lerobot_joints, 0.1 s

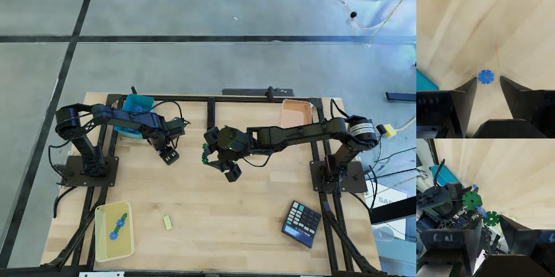R joints 1 100 73 -17 1 135, 1 24 185, 1 71 -70, -71 -49 -51, 32. L joints 22 97 49 -41 -2 -20, 95 218 23, 2 2 -100, -75 -66 -2, 42. Camera -305 16 1027, 42 1 -91, 2 -100 0
{"right_j1.pos": 1.4, "right_j2.pos": 99.7, "right_j3.pos": 72.9, "right_j4.pos": -17.3, "right_j5.pos": 1.0, "right_j6.pos": 134.8, "right_grip.pos": 40, "left_j1.pos": 22.2, "left_j2.pos": 97.3, "left_j3.pos": 48.6, "left_j4.pos": -41.2, "left_j5.pos": -1.5, "left_j6.pos": -20.1, "left_grip.pos": 52}

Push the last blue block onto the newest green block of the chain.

{"right_j1.pos": 1.4, "right_j2.pos": 99.7, "right_j3.pos": 72.9, "right_j4.pos": -17.3, "right_j5.pos": 1.0, "right_j6.pos": 134.8, "right_grip.pos": 32, "left_j1.pos": 22.2, "left_j2.pos": 96.8, "left_j3.pos": 49.1, "left_j4.pos": -42.0, "left_j5.pos": -1.5, "left_j6.pos": -20.0, "left_grip.pos": 52}
